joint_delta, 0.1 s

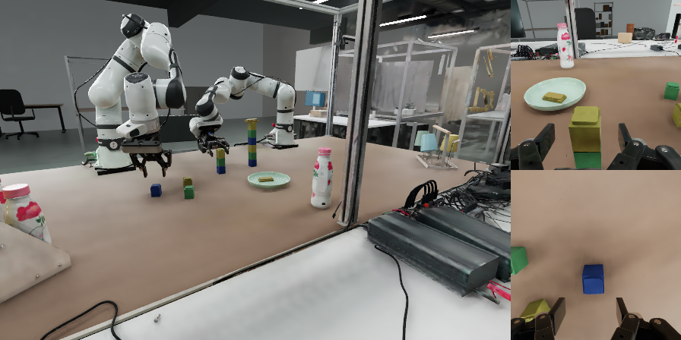R joints -103 -36 110 -131 49 120 0, 450 -433 83, -20 9 -98, -44 -90 1, 64. L joints 52 -71 -123 -100 33 142 -122, 321 -108 96, 96 -1 -29, -1 -100 -1, 77. Camera 1441 -610 386, -81 51 -29, 53 85 0

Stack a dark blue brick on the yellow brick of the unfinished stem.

R482492516492516518467501 L502497500503500500493499
